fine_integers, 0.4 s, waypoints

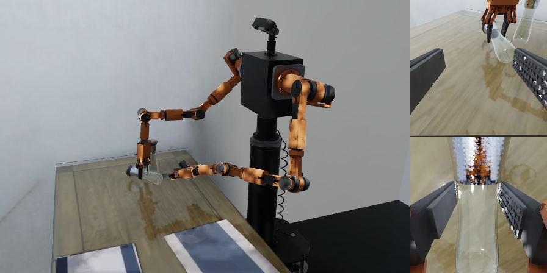R 604 -236 35, 9 -1 -100, -69 -72 -6, 43. L 520 8 142, 50 -79 -34, -85 -53 -1, 71. Camera 940 1680 956, -32 -88 -34, -94 34 0
60419,-23646,3497,-28862,11577,-1358,4293,52029,811,14168,19267,-10728,13575,7052

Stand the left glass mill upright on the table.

59858,-20102,9169,-30056,7705,-7809,0,52073,1015,13961,19287,-10668,13546,7215
